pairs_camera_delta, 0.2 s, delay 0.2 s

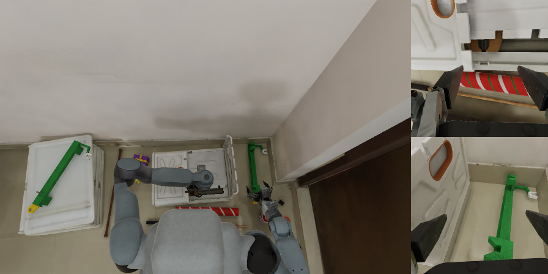R 283 267 1327, -23 -54 81, 96 -24 12, 101. L -56 315 1377, -17 38 91, 99 3 17, 70. Camera 1568, 2 -37 -93

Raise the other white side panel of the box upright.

L: position x=-36 y=+20 z=+25 rotation rx=-0.4 ry=-7.8 rz=+2.1 grip=+1
